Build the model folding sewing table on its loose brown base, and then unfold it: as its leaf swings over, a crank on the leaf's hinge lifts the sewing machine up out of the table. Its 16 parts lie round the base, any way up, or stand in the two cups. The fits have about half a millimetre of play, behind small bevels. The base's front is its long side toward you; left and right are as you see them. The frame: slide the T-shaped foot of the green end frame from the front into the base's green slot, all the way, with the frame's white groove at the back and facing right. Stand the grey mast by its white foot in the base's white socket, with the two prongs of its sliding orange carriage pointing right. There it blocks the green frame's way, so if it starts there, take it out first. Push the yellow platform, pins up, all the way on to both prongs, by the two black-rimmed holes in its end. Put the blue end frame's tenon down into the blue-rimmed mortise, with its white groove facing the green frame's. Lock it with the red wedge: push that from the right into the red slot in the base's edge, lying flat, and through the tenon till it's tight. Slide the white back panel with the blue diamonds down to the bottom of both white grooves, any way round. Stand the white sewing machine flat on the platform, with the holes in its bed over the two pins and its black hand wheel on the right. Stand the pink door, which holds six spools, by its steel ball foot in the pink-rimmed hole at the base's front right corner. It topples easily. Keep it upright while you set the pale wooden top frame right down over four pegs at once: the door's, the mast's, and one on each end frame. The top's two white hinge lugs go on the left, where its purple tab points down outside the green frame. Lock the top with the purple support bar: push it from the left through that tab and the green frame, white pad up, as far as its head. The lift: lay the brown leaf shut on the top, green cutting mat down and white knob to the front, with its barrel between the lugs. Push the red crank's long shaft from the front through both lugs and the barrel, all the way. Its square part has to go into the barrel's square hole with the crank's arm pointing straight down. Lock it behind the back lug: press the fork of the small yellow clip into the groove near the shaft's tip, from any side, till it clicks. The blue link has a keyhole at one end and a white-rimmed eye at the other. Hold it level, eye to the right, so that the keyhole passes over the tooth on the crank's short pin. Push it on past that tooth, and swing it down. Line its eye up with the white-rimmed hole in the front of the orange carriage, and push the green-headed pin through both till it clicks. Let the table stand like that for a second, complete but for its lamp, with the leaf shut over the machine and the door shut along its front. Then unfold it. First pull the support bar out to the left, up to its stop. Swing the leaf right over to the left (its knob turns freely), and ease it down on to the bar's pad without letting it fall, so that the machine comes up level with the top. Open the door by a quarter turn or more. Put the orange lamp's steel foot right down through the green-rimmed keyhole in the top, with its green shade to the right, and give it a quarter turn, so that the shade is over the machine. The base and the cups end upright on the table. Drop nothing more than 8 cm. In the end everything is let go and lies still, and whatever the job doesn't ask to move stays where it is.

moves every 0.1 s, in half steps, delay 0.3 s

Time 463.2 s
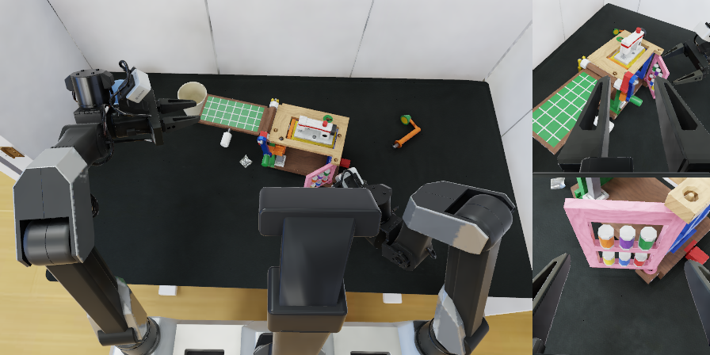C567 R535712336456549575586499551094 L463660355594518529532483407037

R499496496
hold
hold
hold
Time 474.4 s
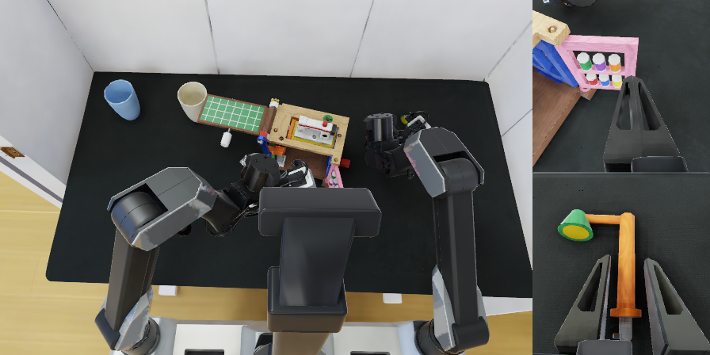C567 R596736382562553557560516421030 L529702327587543524525503403000

hold
R500500503500500500470
R500500503500500500470
R500500500498500501485
R502502499498500501488
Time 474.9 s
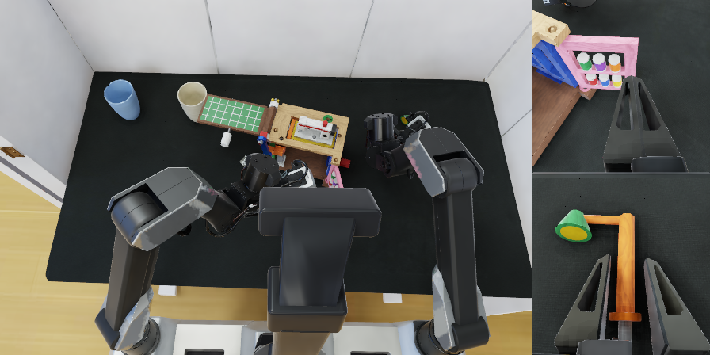C567 R596735382562553558560516421016 L529702327587543524525503403000

R502502499500500500488
R500502497500500500488
hold
hold
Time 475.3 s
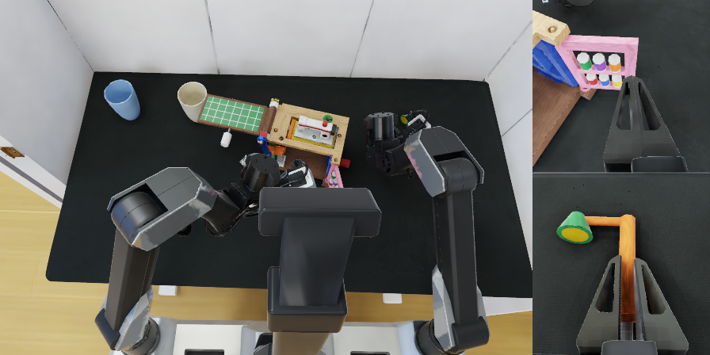C567 R596735383562553558560516421013 L529702327587543524525503403000

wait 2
R497480500 L496494511489498499540
R496462501 L491488520479494496540
R490438503503498503490 L484468541467486491534
R483418508508498507490 L479456548457482488514
R459402513514494517490 L468438556450478489500
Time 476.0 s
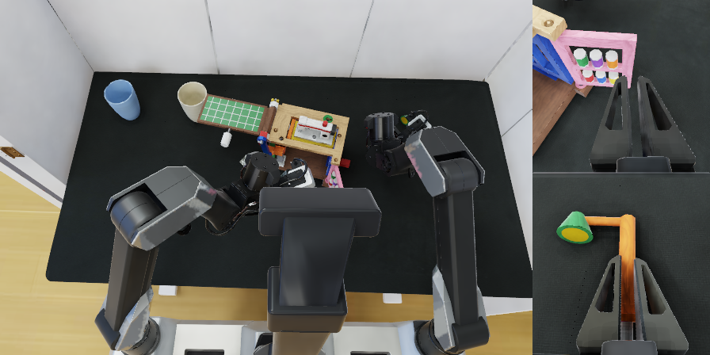C567 R597733381562555556560514421013 L528702329587545520527490404036

R436394516520490525490 L461426557446476487500
R415388512525488534490 L453418556445474486500
R405388507524486540490 L446418551443474487500
R399390499524484542490 L441422545444474488500
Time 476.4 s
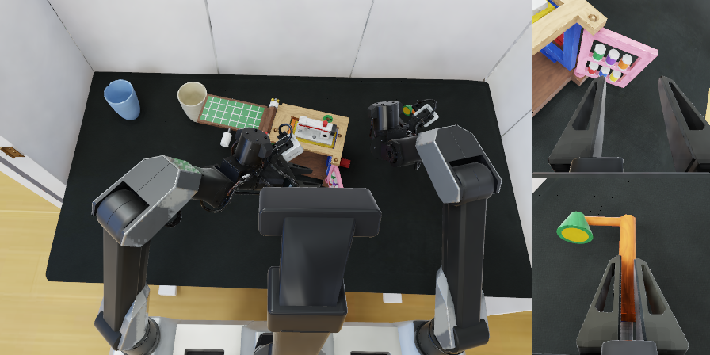C567 R591718383555556562560525424013 L523694337588546515537456418044

R397392493524484545490 L437422540444474488500
R394400483521482548490 L433428531444476488500
R392404477519480552490 L430430528444474488500
R388412470516478554490 L429436524443474487500
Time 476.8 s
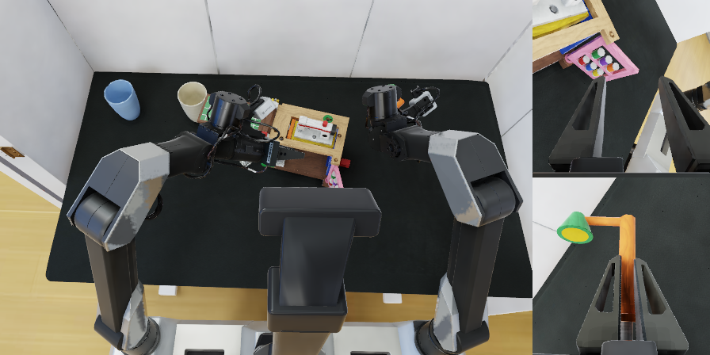C567 R571698383530559575554554436013 L511680344589545510544423454044

R384418465514478556490 L428438519445474486500
R381430457510476556490 L429444517443474487500
R380438453507474559490 L430444513445476486500
R379452446501474558490 L438450512447476486500
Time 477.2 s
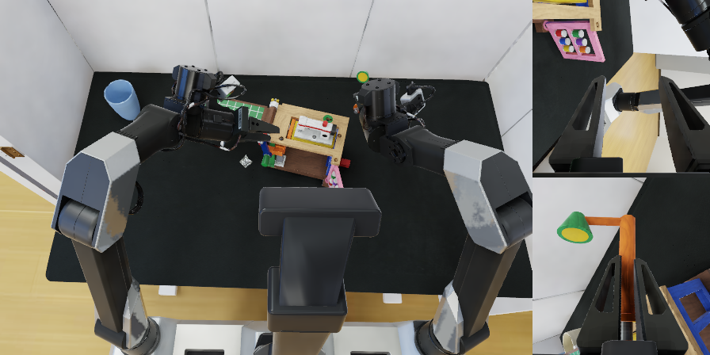C567 R549682377496556583536578449013 L498668348591540507540408500044

R378462442501472558490 L445456511449476485500
R378478432497468557490 L463466509459482487500
R383490425493466555490 L476476509466486489500
R396492419489466550490 L498488507479492494500
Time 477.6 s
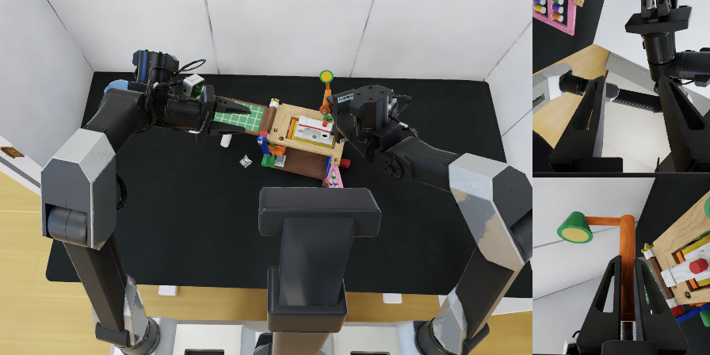C567 R521672366454542578505589454013 L485658350595532507525415547044

R409492416488466546490 L512500506490496498500
R433484423489472537490 L513502503
R450474432491476530490 L507504499
R467470450494482521490
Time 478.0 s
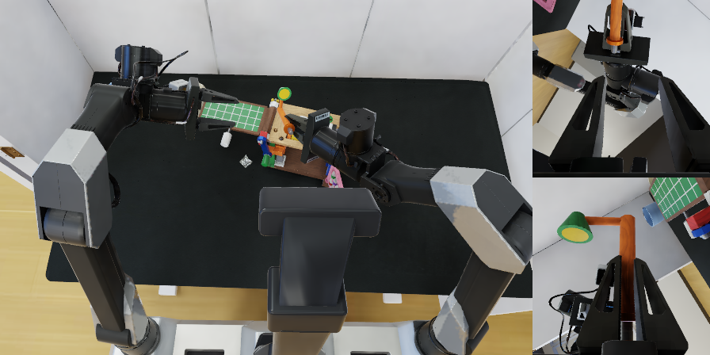C567 R503670352428528563486584447013 L484655351595529508519422559044

R478470464497488515490
R491478482499494508490
R495488491
R497492497
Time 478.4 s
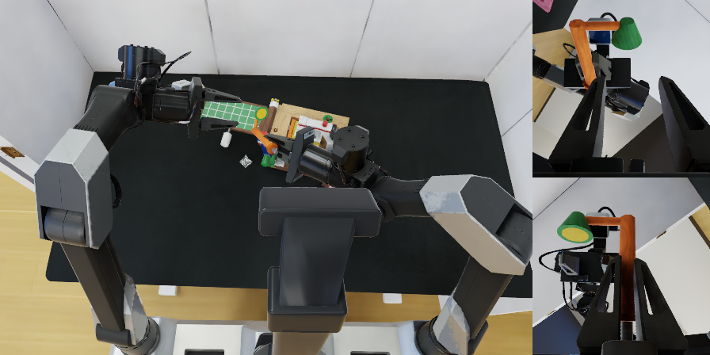C567 R496666341417519552481578440013 L484656351595529508519422560044

R497494497
R499494498
R499494498
R499494498
R499496498
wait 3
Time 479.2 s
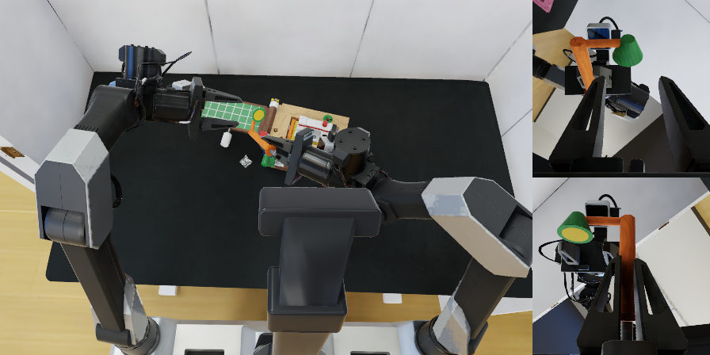C567 R495665340416518551481578440013 L485656351595529508519422560044

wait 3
L514506501
L527512504
L523510500
L520508499
L520508502
L521508501
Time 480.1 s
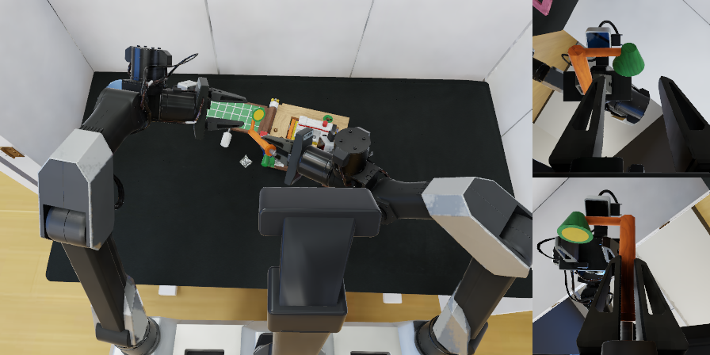C567 R495665340416518551481578440013 L488657351595529508519422560044

L518508501
L514508501
L513506500
L514506501
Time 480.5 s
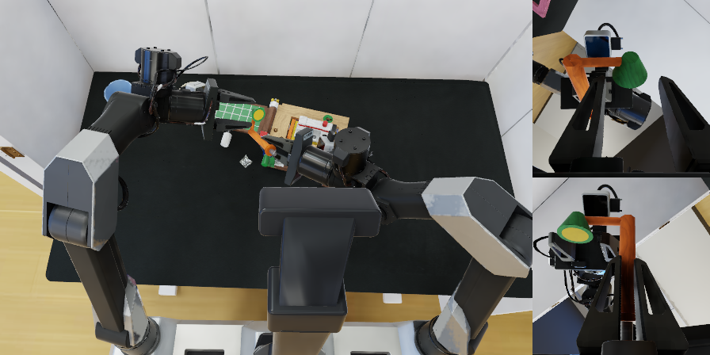C567 R495665340416518551481578440013 L492658352595529508518422560044

L514506501
L510504500
L504504499
hold
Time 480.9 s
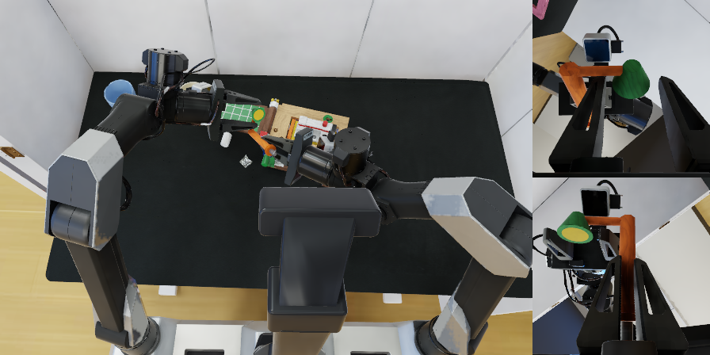C567 R495665340416518551481578440013 L495659352595529508519422559044

hold
hold
hold
L500500503500498500460
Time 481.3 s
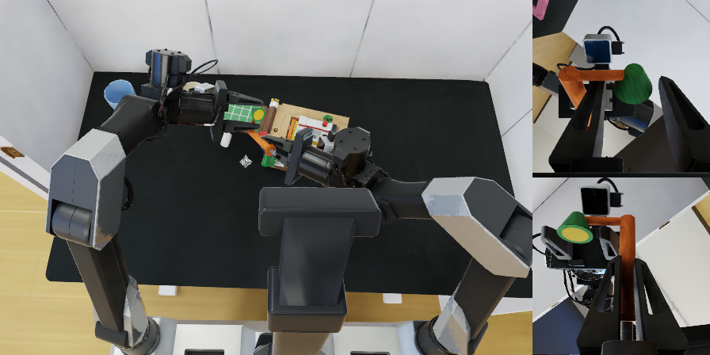C567 R495665340416518551481578440013 L495659352595529508519422560044

L501500502500498500460
L500500500500500500470
L500500500500500500471
L500498500500500500471
L500498500500500500471
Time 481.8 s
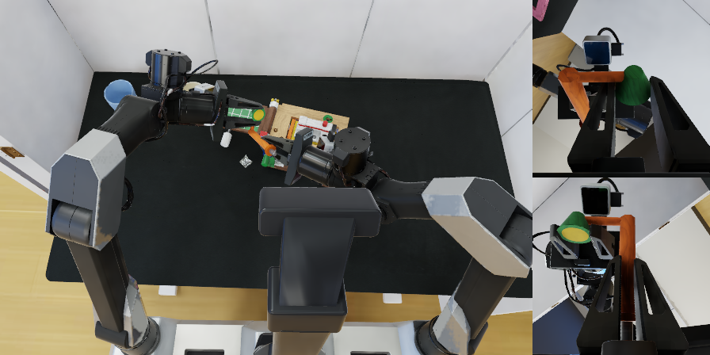C567 R495665340416518551481578440013 L495660352595529508518422560029

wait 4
R500500500500500500515
R500500500500500500515
R500500500500500500512
hold
hold
hold
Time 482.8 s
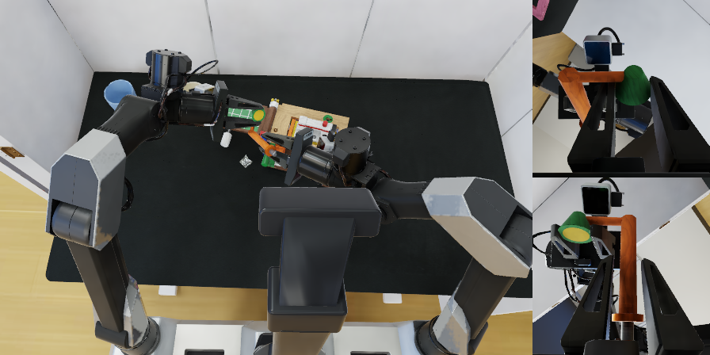C567 R495665340416518551481578440027 L495660352595529508518422560029

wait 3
R515498493
R527496489
R531496488
R527498491
R515502496
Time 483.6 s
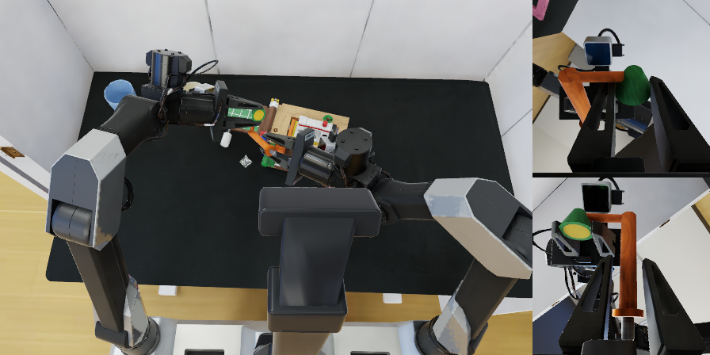C567 R497664339415518550481578440027 L495660352595529508518422560029

R513500497
R515502496
R516500495
R516500495
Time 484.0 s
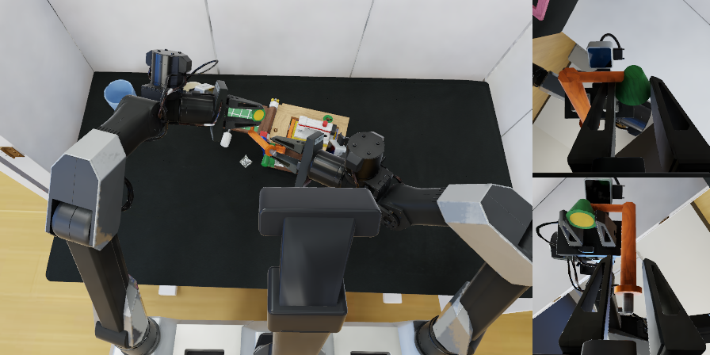C567 R500663337415518550481578440027 L495660352595529508518422560029

R516498495
R513500497
R507502499
R503504500
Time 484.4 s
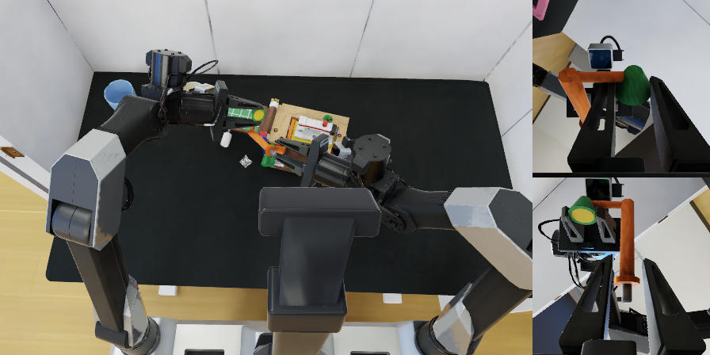C567 R503663335415518550481578440027 L495660352595529508518422560029

R503504500
R504504502
R503502500
R501502502
hold
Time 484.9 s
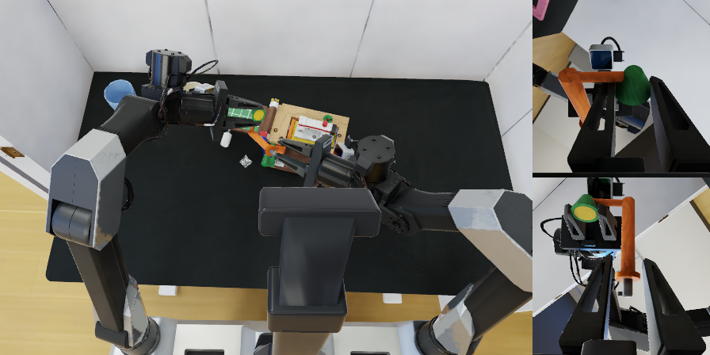C567 R503663335415518550481578440027 L495660352595529508518422560029

hold
R512512518508500494500 L509506511511500504490
R525520534515500490500 L518514522522498511490
R544528554523500487500 L529516533534498516490
R558536566528498480500 L536516538542498520490
R583540577534500478500 L539508545550496524490
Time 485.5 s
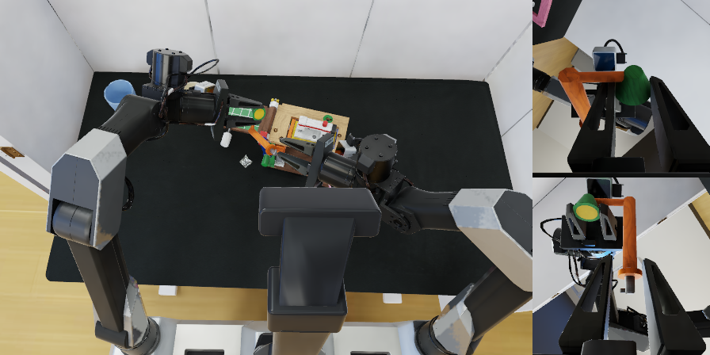C567 R506663338416517551483582445027 L496661354594532512521419554029

R598540580538498477500 L542504549554496526490
R609550574537500475500 L542496549554494528490
R611556567537502475500 L540494550554490531490
R615562553535502477500 L543492547553490534490
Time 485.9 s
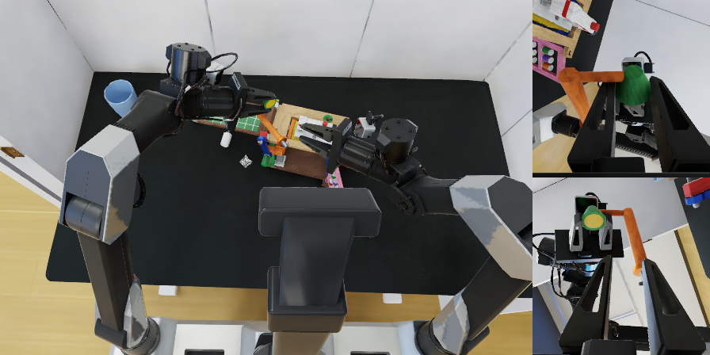C567 R520670351416516551499595468027 L502663364586541529535409523029

R616566545532502476500 L545492546552488535490
R612564530529502479500 L550498542547486536490
R606558523526500481500 L554502538546484538490
R591550511523500484500 L565510527543484540490
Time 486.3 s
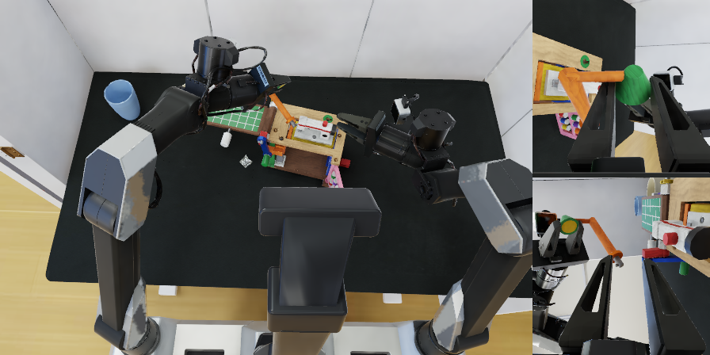C567 R544682362418515555518598500027 L510661376568545558561421490029

R579540506520502486500 L575518519541486541490
R558528502514502489500 L589530502539488545490
R542518502509502492500 L598540490538488547490
R521508501 L605550471535494546490
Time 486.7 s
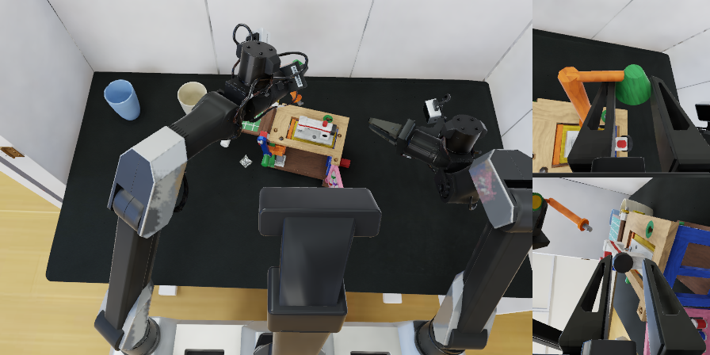C567 R561690364419515557529594516027 L520661383544539581584450479029

R508506501 L605558461531498545490
L588566460522500536490
L572566462517502530490
L547560475509502521490
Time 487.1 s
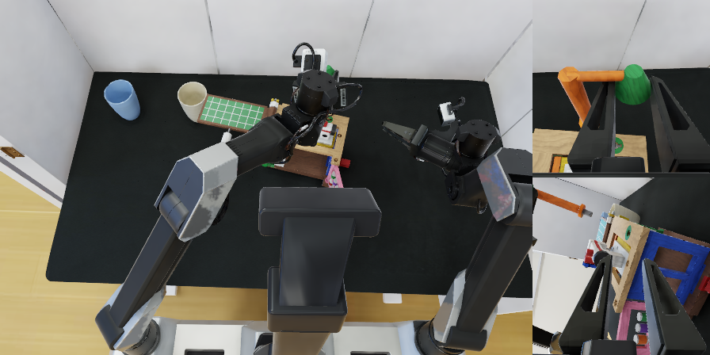C567 R565691364420515558531593519027 L535666379528530591596483476029

L526552487503502510490
L509532495
L503514497
hold
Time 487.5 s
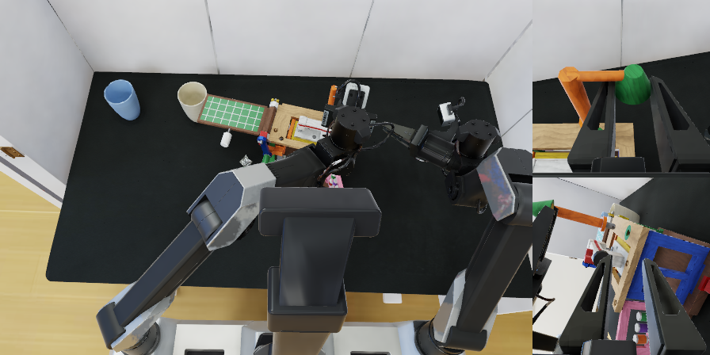C567 R565692364420515558531593519027 L545676374525525593597499474029

hold
hold
L497502500
L496504498
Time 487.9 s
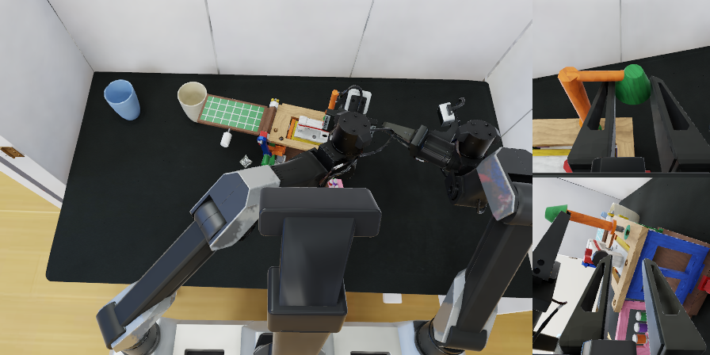C567 R565692364420515558531593519027 L546678374525526593597500474029

L497502497
hold
hold
hold
hold
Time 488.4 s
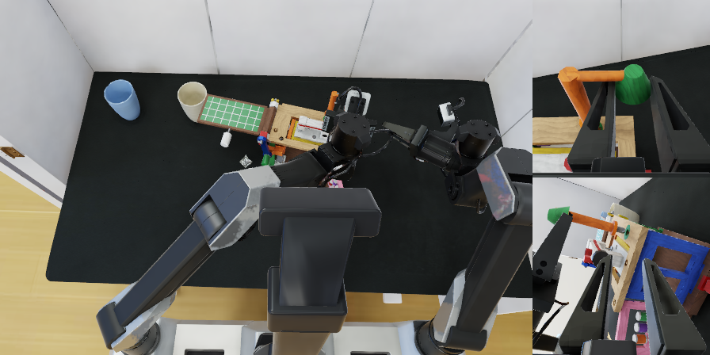C567 R565692364420515558531593519027 L545678374525526593597500474029

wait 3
L500508500
L498514501
L498514501
L501514502
L501516502
L500514500
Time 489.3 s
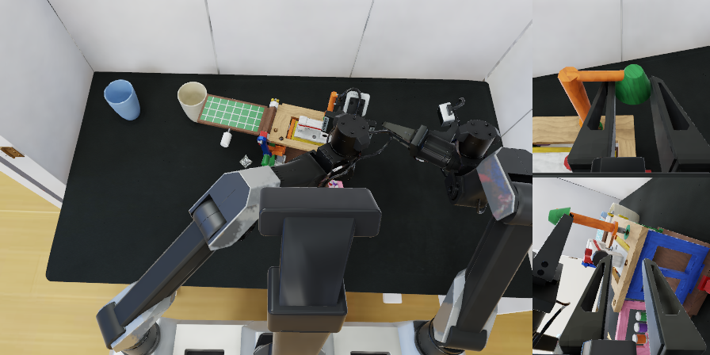C567 R565692364420515558531593519027 L545679373525526593597500474029

L500512500
L501508502
L500508500
L500508500
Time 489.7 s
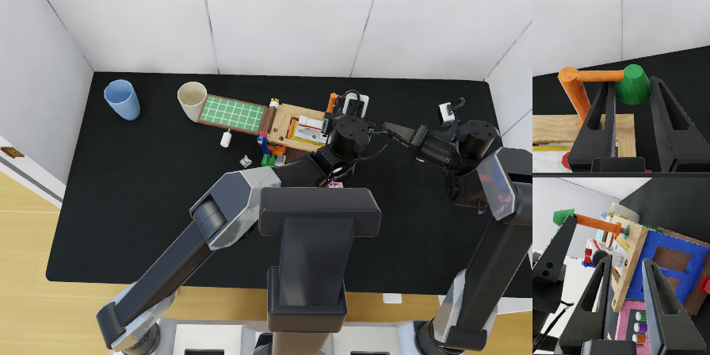C567 R565692364420515558531593519027 L545680374525525594597500474029

L501508502
L500508500
L500506500
L501506502
L501504502
L500506500
L498504501
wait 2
L500494500
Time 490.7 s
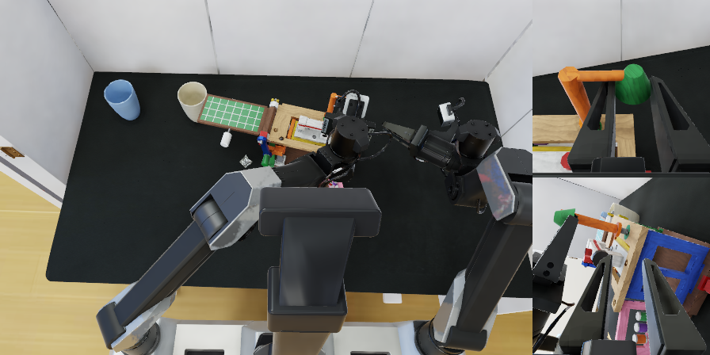C567 R565692364420515558531593519027 L545681374525525593597500474029

L500490500
L500490500
L499498498
L499504498
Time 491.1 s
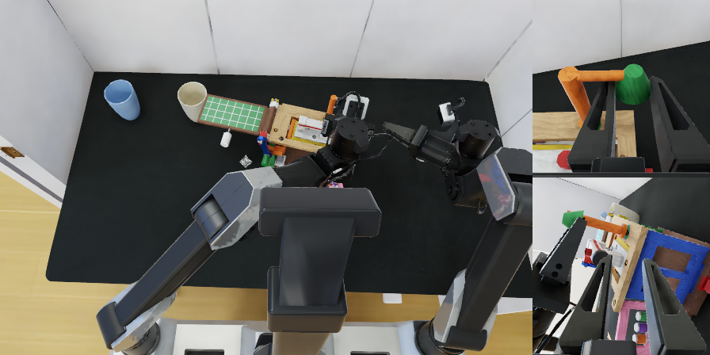C567 R565692364420515558531593519027 L545682374525526593597500474029

L500508500
L500512500
L500510500
L500506500
L500504500
